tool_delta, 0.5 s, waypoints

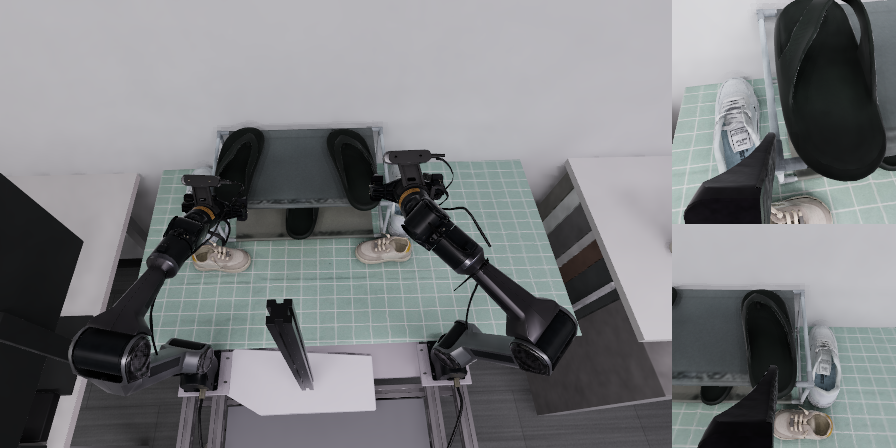R 146 675 502, -3 58 81, 100 0 4, 98. L -274 811 534, 8 63 77, 100 0 -10, 100. Camera 1040, 1 87 50, 100 -1 0

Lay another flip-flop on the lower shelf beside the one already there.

R500500500500500500501 L507502542502502502500
